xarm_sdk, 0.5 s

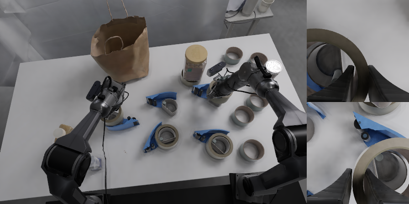R 369 -238 115, 19 30 -93, 46 -87 -19, 15. L 387 182 101, 25 18 -95, 83 -54 12, 14. Camera 15 14 871, 42 1 -91, -11 -99 -6
right.set_servo_cartesian([368.7, -237.5, 114.8, -168.8, -17.7, 24.4])
right.set_gripper_position(119)
left.set_servo_cartesian([386.9, 182.2, 101.0, 173.1, -16.3, 58.9])
left.set_gripper_position(114)

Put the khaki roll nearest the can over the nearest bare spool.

right.set_servo_cartesian([368.7, -238.9, 98.6, -168.5, -18.0, 23.1])
right.set_gripper_position(0)
left.set_servo_cartesian([386.6, 191.1, 117.3, 164.6, -16.0, 60.9])
left.set_gripper_position(0)
